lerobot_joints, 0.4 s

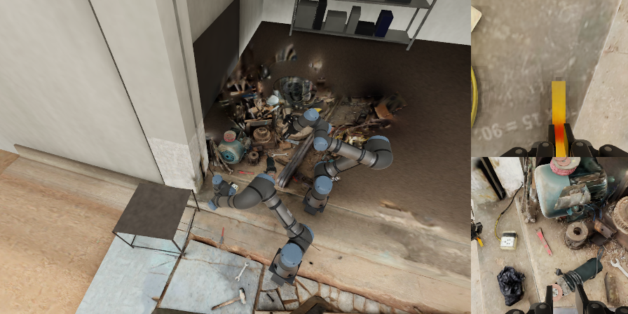R joints -72 -54 -111 -77 82 17, 377 -337 723, 48 1 -88, -2 -100 -2, 26. L joints -97 -141 -88 -41 90 141, 667 61 173, 0 -1 -100, -53 85 -1, 12. Camera 35 817 1882, 34 -55 -76, -85 -53 0
{"right_j1.pos": -72.3, "right_j2.pos": -54.0, "right_j3.pos": -111.2, "right_j4.pos": -77.3, "right_j5.pos": 82.3, "right_j6.pos": 16.8, "right_grip.pos": 29, "left_j1.pos": -97.2, "left_j2.pos": -140.9, "left_j3.pos": -87.9, "left_j4.pos": -40.8, "left_j5.pos": 89.7, "left_j6.pos": 140.7, "left_grip.pos": 14}

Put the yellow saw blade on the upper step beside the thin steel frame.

{"right_j1.pos": -72.3, "right_j2.pos": -54.0, "right_j3.pos": -111.2, "right_j4.pos": -77.3, "right_j5.pos": 82.3, "right_j6.pos": 16.8, "right_grip.pos": 30, "left_j1.pos": -97.3, "left_j2.pos": -141.9, "left_j3.pos": -87.4, "left_j4.pos": -40.9, "left_j5.pos": 90.1, "left_j6.pos": 140.6, "left_grip.pos": 31}
